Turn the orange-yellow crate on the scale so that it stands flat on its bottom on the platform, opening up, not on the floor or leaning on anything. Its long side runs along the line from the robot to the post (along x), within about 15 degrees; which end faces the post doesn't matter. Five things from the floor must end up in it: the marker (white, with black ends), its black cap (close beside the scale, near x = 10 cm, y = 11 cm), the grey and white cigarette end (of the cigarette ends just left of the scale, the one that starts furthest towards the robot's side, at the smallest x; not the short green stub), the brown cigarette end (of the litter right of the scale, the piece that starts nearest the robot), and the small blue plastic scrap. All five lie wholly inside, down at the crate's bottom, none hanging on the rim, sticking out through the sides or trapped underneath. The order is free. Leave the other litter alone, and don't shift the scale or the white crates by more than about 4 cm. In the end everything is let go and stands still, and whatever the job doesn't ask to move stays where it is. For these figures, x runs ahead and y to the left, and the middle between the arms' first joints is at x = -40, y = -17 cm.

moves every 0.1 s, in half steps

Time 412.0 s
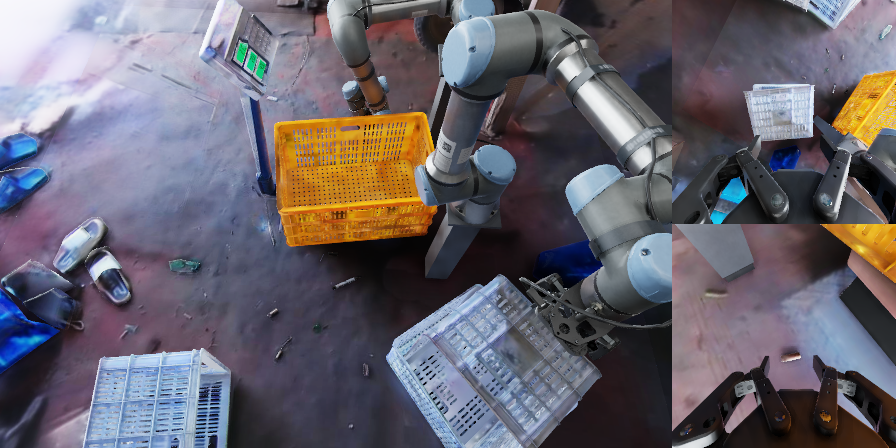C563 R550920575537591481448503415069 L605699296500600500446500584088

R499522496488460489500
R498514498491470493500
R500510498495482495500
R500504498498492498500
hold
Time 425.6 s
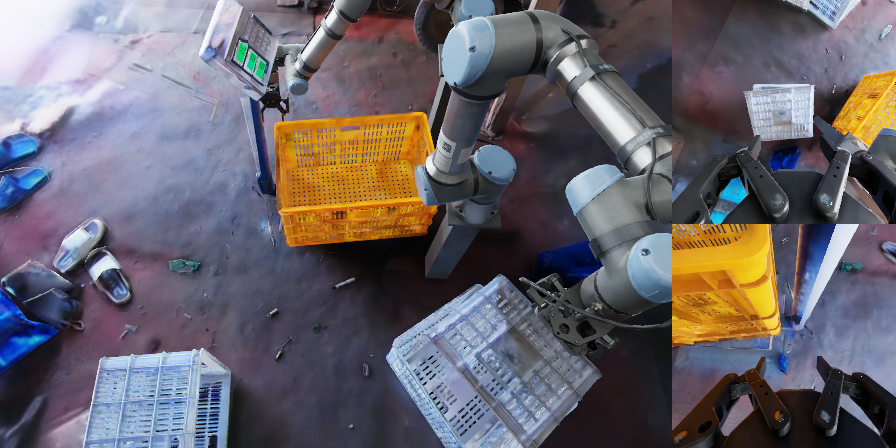C563 R441859549500591459400500501078 L605699296500600500446500584088

R488738530500508500500
R506728531500508500500
R522708529500508500500
R530682528500506498500
R536648523500506500500
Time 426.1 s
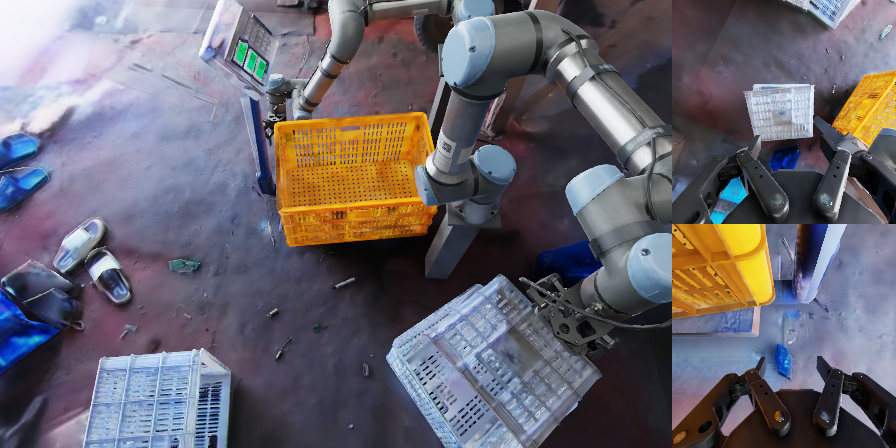C563 R443906555498591459400500506078 L605699296500600500446500584088

R531612520
R524570513
R511532507
R505508503
hold
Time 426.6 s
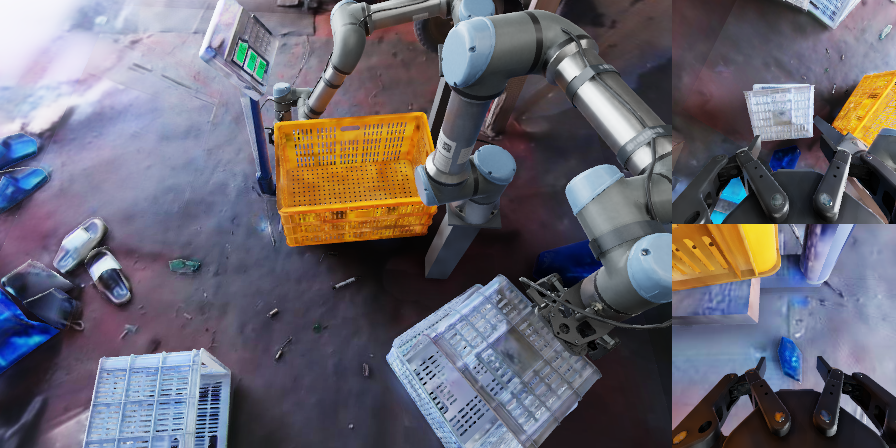C563 R447917557497591459400500507078 L605699296500600500446500584088

R502502502
R502502502
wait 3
R500512500502498500500
R495536493504488499500
R492562485506476499500
R493576479508466501500
R499572480508468501500
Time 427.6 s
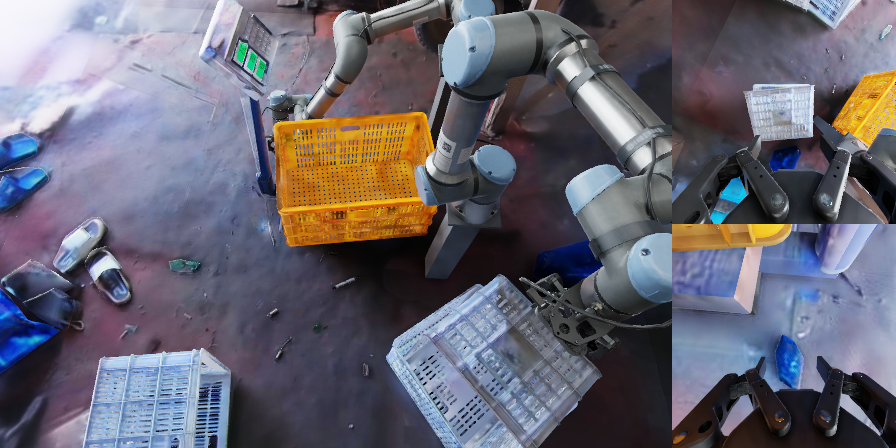C563 R446928555502593463400500493078 L605699296500600500446500584088

R502550486506476499500
R501524492502488500500
R499506496
hold
hold
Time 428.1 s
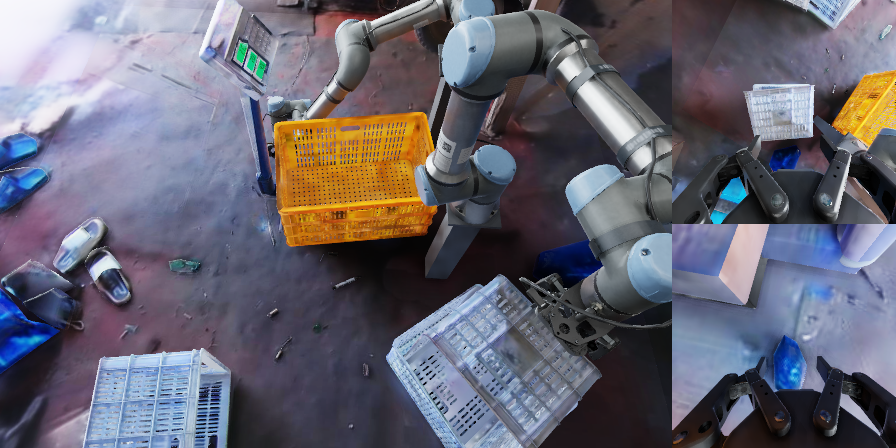C563 R446933554505593465401500485078 L605699296500600500446500584088

hold
R502500498500500500460
R500500498500500500460
R500500500500500500460
R498498498500500500466
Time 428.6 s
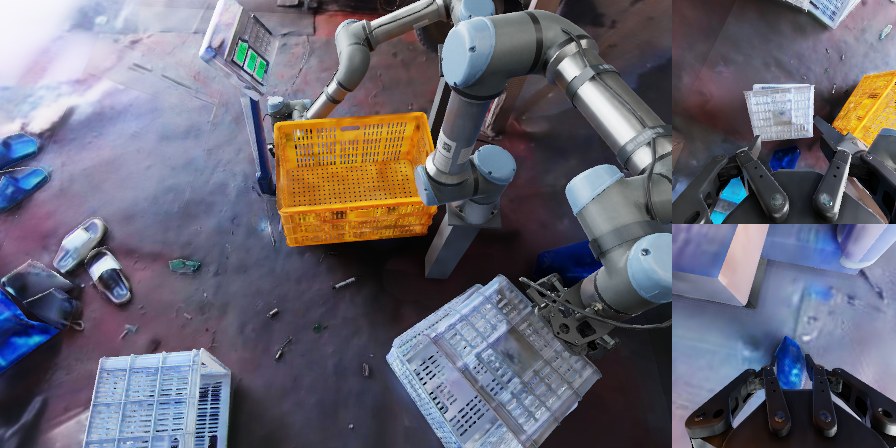C563 R446933554505593465401500485045 L605699296500600500446500584088

R502500500500500500482
R502500500500500500482
R500500500500500500482
hold
hold
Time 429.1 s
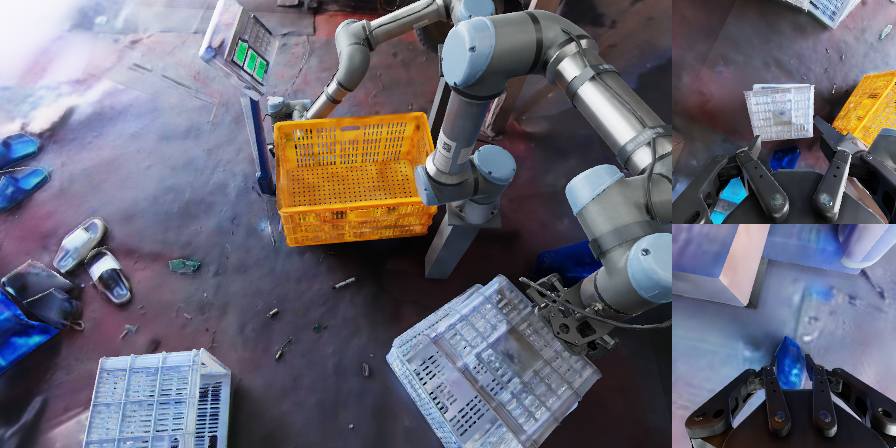C563 R446933554505593465401500485045 L605699296500600500446500584088

hold
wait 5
R499482504
R499464506500498500490
R498424512502494502490
R494398517503492504490
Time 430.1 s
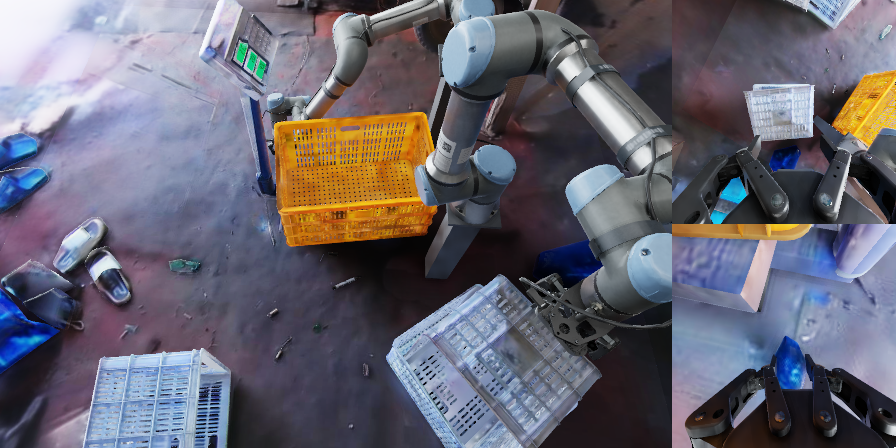C563 R446925555506594466401500483045 L605699296500600500446500584088

R495378521505490503490
R495376521504492501490
R499376520504490501490
R500376518505492503490
R508376513505490503490
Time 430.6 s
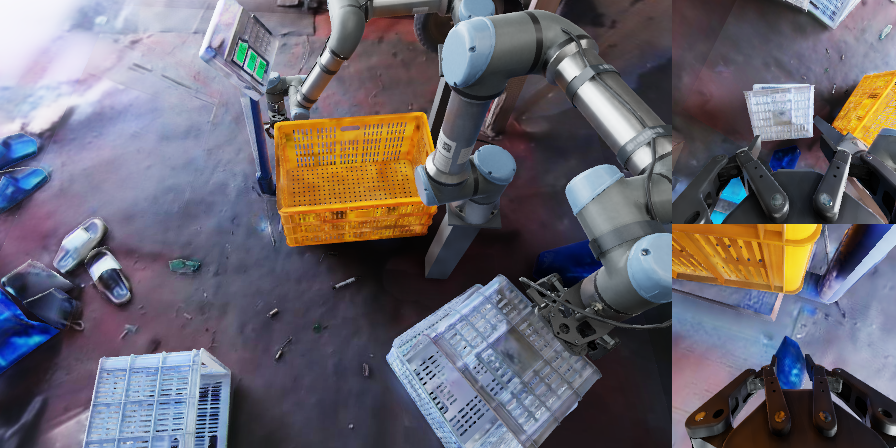C563 R446898559506595469403498476045 L605699296500600500446500584088

R511376509505492503490
R520376501505488503490
R526380496505486503490
R533380489505484505490
R536382485507482505490
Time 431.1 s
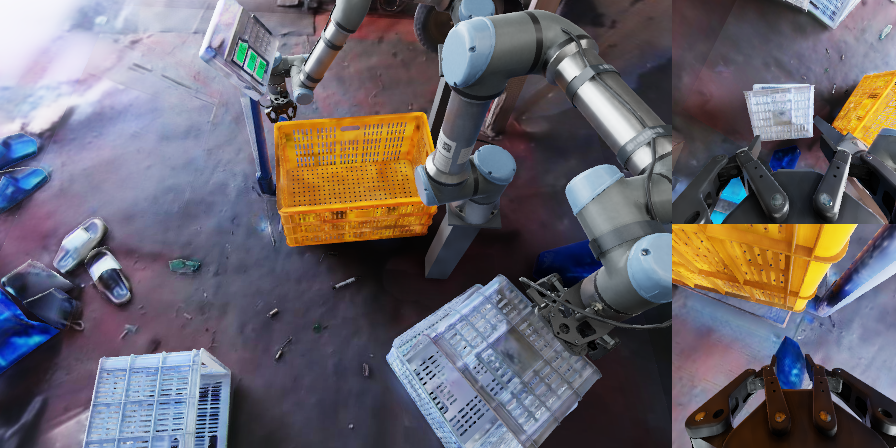C563 R451870559506596473406497466045 L605699296500600500446500584088

R545386478507482505490
R547388475509480505490
R555394472509482505490
R554394470509480505490
R558396468507480505490
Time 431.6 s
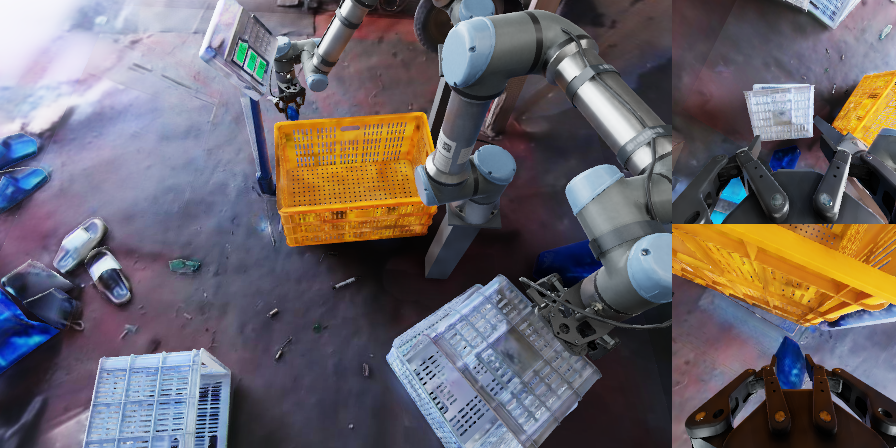C563 R463846553506598480412496452045 L605699296500600500446500584088

R558394468507480505490
R560394468507482505490
R558394468507482507490
R558396468509480505490
R558396468509480505490
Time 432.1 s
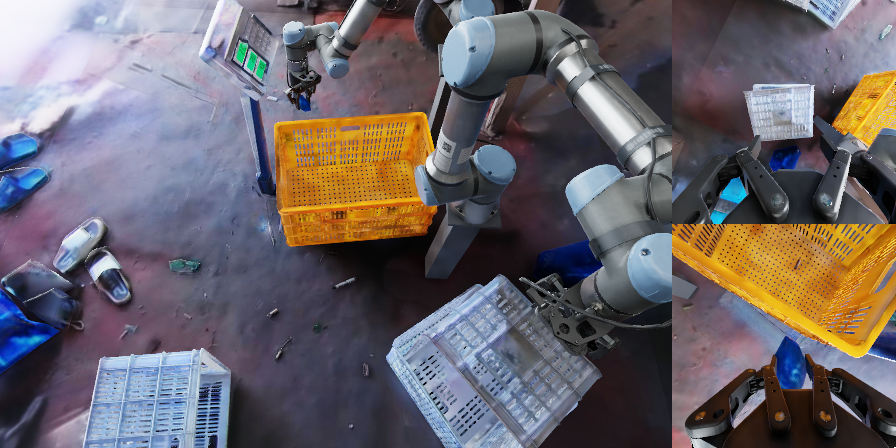C563 R476822545504599487421495439045 L605699296500600500446500584088

R558396468509480505490
R560396468507482505490
R558398468507480505490
R558400470507482505490
R545422478507484505490
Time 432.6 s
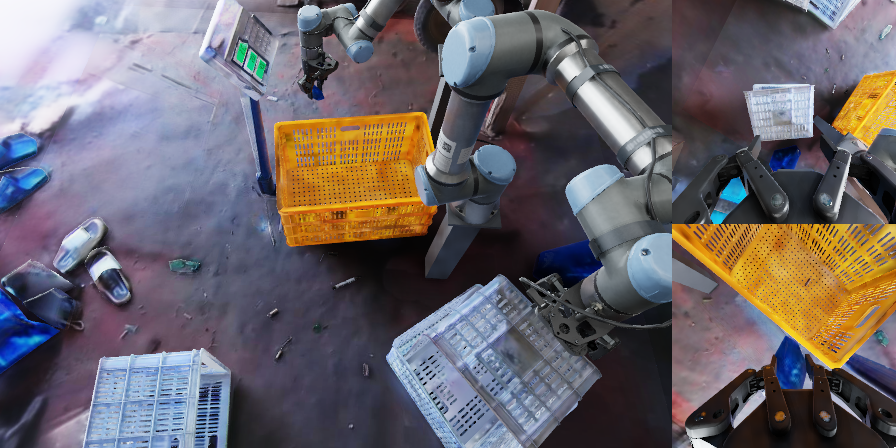C563 R489799538502600493431496428045 L605699296500600500446500584088

R534442483505490503490
R517472492502494502490
R510488497
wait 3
R495506495
R480522474
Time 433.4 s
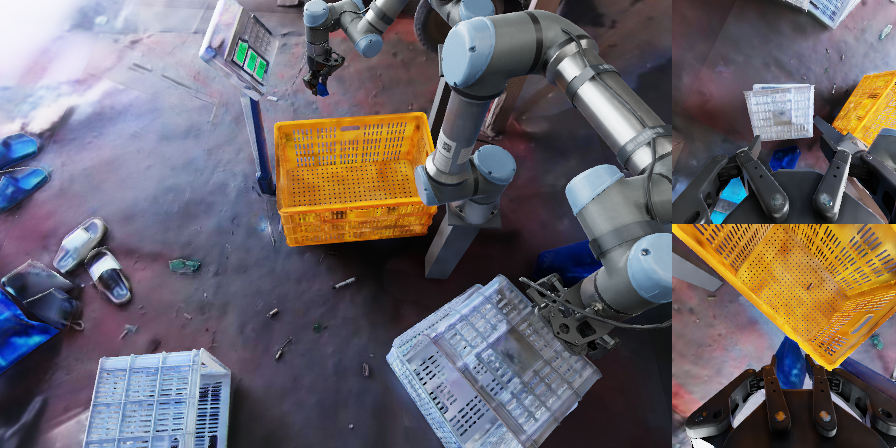C563 R491795536501600495434496425045 L605699296500600500446500584088

R460550443
R445580411
R436610386
R435638368
R444666354
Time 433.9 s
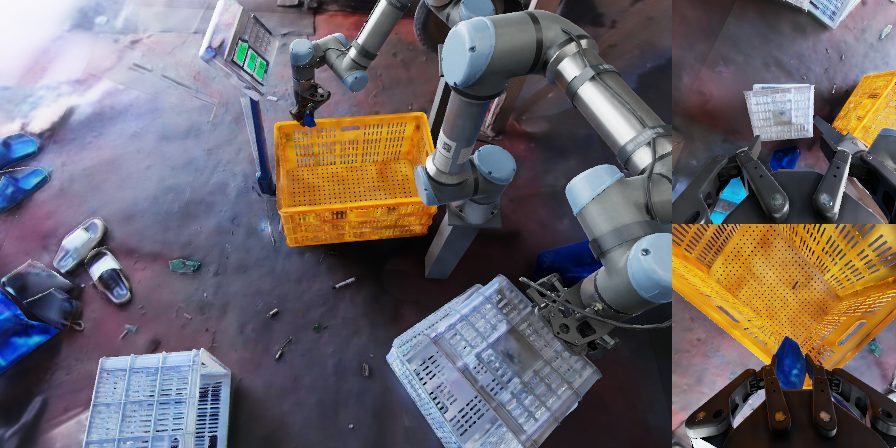C563 R479817513500600495434496425045 L605699296500600500446500584088

R459690348
R477708348
R497718357
R515718373
R532708393
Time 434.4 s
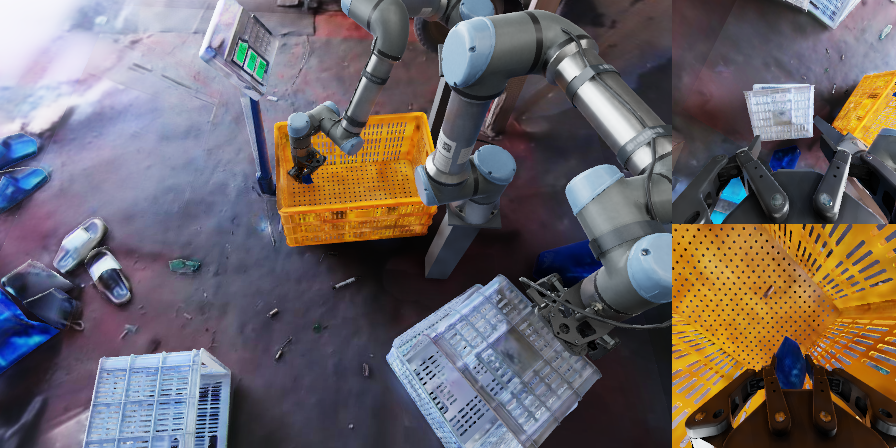C563 R476864481500600495434496425045 L605699296500600500446500584088

R541690414
R544662435
R536624455
R525578474
R513536488
